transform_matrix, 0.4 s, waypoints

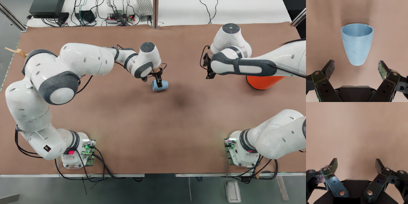R 407 -301 197, 0 0 -100, -99 -12 0, 84. L 402 -20 111, 2 -22 -98, 99 11 0, 84. Camera -105 25 1037, 35 1 -94, -1 -100 -1
right matrix: 0.119 -0.993 -0.004 0.407 -0.993 -0.119 -0.002 -0.301 0.001 0.004 -1.000 0.197; gripper: 0.084
left matrix: -0.106 0.994 0.019 0.402 0.970 0.108 -0.219 -0.020 -0.219 -0.005 -0.976 0.111; gripper: 0.084

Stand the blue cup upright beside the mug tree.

right matrix: 0.112 -0.994 -0.003 0.407 -0.994 -0.112 -0.003 -0.301 0.002 0.003 -1.000 0.197
left matrix: -0.130 0.991 0.027 0.404 0.965 0.132 -0.226 -0.034 -0.227 -0.004 -0.974 0.045
